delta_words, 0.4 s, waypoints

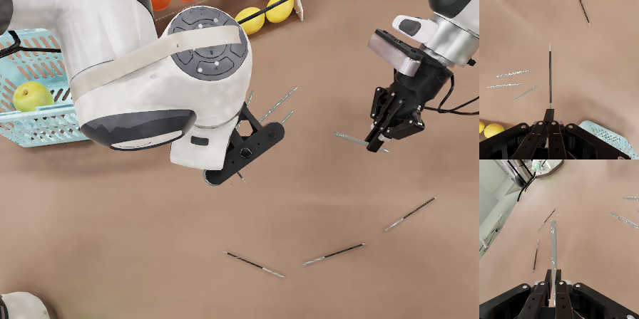R 152 732 344, -53 67 -52, -27 45 85, 8. L -129 632 333, -18 95 25, -81 0 -59, 2. Camera 851, -11 91 40, 99 12 0

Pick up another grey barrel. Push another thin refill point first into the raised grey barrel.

R left 7 up 10 tipnear 1 ccw 2 tipleft 2 close 8 L right 49 up 31 away 2 tipaway 18 ccw 19 tipleft 3 close 1
